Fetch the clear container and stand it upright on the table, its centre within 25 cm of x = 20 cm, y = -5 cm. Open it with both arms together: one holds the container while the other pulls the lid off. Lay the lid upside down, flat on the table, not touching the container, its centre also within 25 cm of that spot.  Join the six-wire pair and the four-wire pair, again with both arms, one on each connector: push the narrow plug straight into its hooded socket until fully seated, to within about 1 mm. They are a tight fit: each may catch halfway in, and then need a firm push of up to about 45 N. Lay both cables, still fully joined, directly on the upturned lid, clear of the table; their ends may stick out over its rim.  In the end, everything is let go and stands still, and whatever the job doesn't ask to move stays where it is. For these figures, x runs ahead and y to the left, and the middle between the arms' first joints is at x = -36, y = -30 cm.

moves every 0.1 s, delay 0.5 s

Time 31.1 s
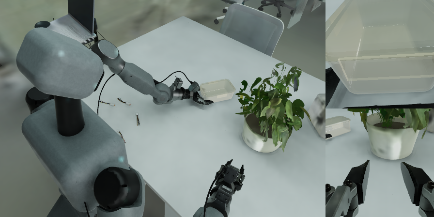C547 R570713380551526582585500447041e470700252 L566749510588538528530501405100e430663487

L501499500500500500460
L500489500
L500480500
L501483501
L501493500
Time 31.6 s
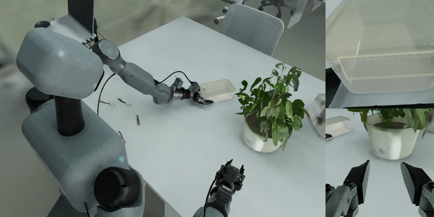C547 R570713380551526582585500447041e470700252 L566749510588539528530501405096e431662486

hold
hold
L485500503500502500490
L471500508500505500490
L474501511500504500490
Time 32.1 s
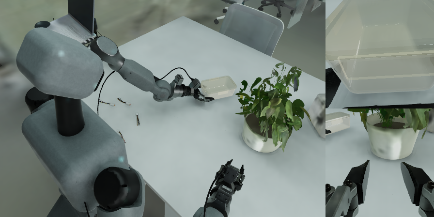C547 R570713380551526582585500447041e470700252 L567744510588538528530502405096e429659487

L475500510500504500490
L472498506500506499490
L475500510
L475501510500503500490
L472499505500507500490
L475500511501503500490
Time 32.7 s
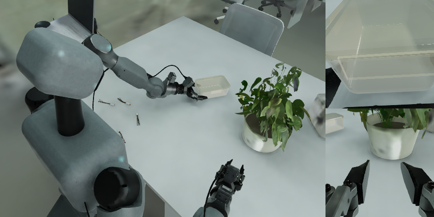C547 R570713380551526582585500447041e470700252 L558744513589539523525501403096e422658489

L475500512501503500490
L472498506500506500490
L474500512500503500490
L477500511501503500490
L478499506501505500490
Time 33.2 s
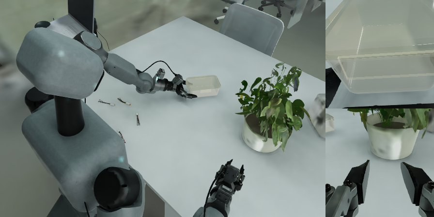C547 R570713380551526582585500447041e470700252 L544744517591538516517501401096e411656492

L474500512500503500490
L486499509
L490502505501502500490
L490504502e491507500
L487506506500501500490e489508500
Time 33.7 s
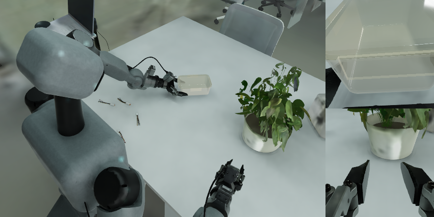C547 R570713380551526582585500447041e470700252 L533744519592538508508501400096e402655492

L490505504
L496505503
L499506501
L500506500
L500505499
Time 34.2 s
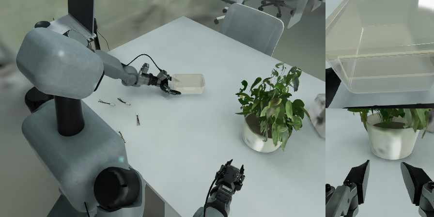C547 R570713380551526582585500447041e470700252 L525745522592538504504501400096e397656493

L500505500
L500506500
L501505500
L501503500
hold
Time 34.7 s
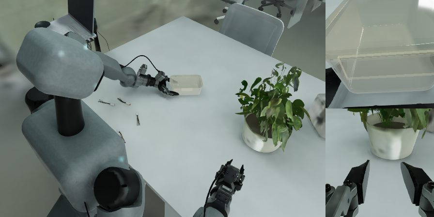C547 R570713380551526582585500447041e470700252 L523747523592538504504501400096e396658493

hold
hold
hold
hold
hold
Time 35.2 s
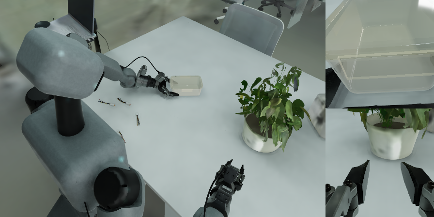C547 R570713380551526582585500447041e470700253 L524749524592538504504501400096e396660493

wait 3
R500500501501500501500e501501500
R499500505503499502500e502504502
R497500511506499505500e504509505
R495500518509498508500e506514508
R495499524512498510500e509518511
R494499529515497511500e511521514
R492497534517496513500e513523517
R490496539519495516500e516526520
R489493544520495517500e520527524
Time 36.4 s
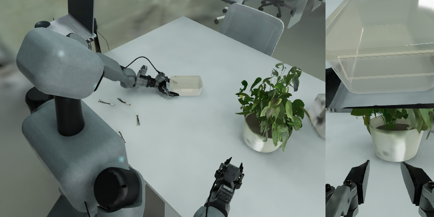C547 R569712383549524584585507448041e471703254 L524749524593538504504501400096e397660493

R488493549520494518500e523527527
R485492553520492519500e527527530
R483491555519491520500e529525533
R481490558518490521500e532523536
R478490561517489521500e534520539
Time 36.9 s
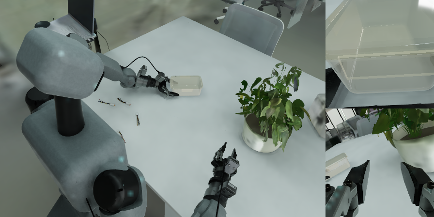C547 R565710400540508591582541461041e478713262 L524749524593538504504501400096e397660493

R475492563514488521500e536517541
R471494564511487521500e538512543
R469495564509487519500e540507544
R466499563506487518500e540503545
R465504561503487517500e540498545
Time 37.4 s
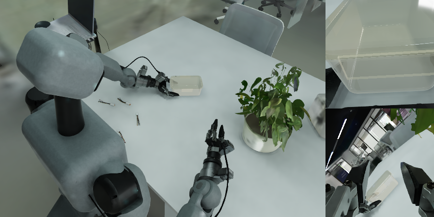C547 R557705427527487595564576492041e492725277 L524749524593538504504501400096e397660493

R464509559500488516500e540493544
R465514555497489513500e539488543
R467519551494489511500e537484542
R472524546492491509500e535480539
R477527540491493507500e533477537
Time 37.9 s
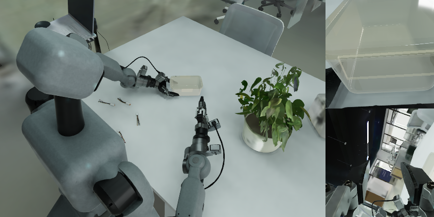C547 R542703459513477596531593518041e511729298 L524749524593538504504501400096e397660493

R482530534490494505500e530474534
R489532529489496503500e527473531
R496532524489498501500e524472528
R501530519490499500500e521473525
R507528514490500500500e518474521
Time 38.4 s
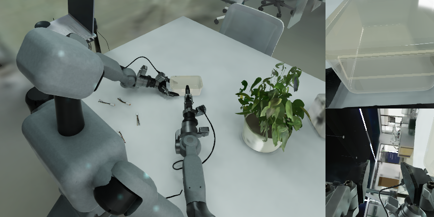C547 R527711484501486599506599514041e529722318 L524749524593538504504501400096e397660493

R510525511491501499500e515476517
R511520508493501498500e512479515
R510517505494501498500e509483511
R509512503496501499500e506488508
R505507502e504493505
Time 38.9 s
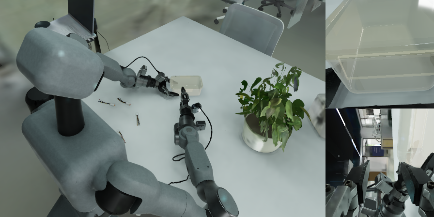C547 R524726496497504600500600496041e541710332 L524749524593538504504501400096e397660493

R502503501e501497503
hold
hold
hold
hold
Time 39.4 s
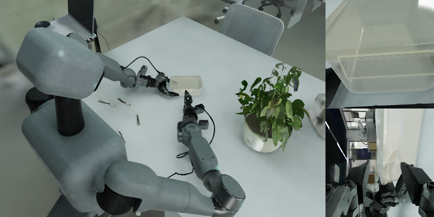C547 R529735498499514599501599486041e547701338 L524749524593538504504501400096e397660493

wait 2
R499503510502500500500
R498507520504500500500
R498511523504500500500
R502512522503501500500e481524517
R503508517e483522511
R504505512
R504501511
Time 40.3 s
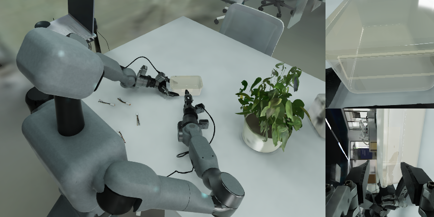C547 R529735501499512599501599488041e546702340 L524749524593538504504501400096e397660493

R502500511
R502499507
R503500502e496505500
R502499501500500500460e496505499
R502499501501500500460
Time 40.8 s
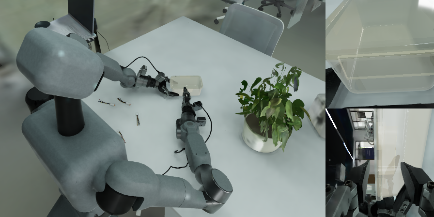C547 R528739510499508600500600492041e540709348 L524749524593538504504501400096e397660493

R502497501501500500471
R502500500500501500477 L500500497
R501499500500501500477 L500500497
R501499500500500500477 L500500497
R501495500 L500500497
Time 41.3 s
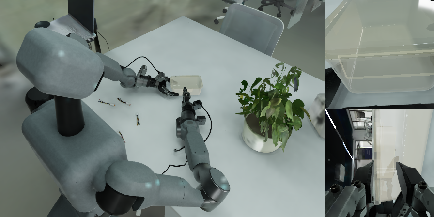C547 R528739512499509600501600491027e538710350 L524749524593538505505501400096e397660493

R501491500 L500500497
R501484500 L500500497
R501476501
R501468502e502498497
R501459503503500500490e502499497
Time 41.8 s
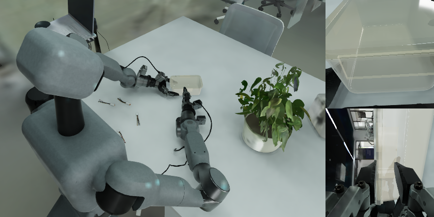C547 R528739512499508600501600492024e538710350 L524749524593538505505501400096e397660493

R501462503505500500490
R501472503505500500490 L499501501
R500494501
R498501500
hold
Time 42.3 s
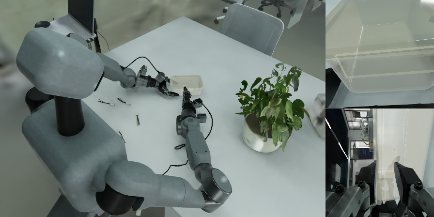C547 R528736511498513599501599487024e539709348 L524749523593537504504501400096e397660493

R498500499
hold
hold
hold
hold
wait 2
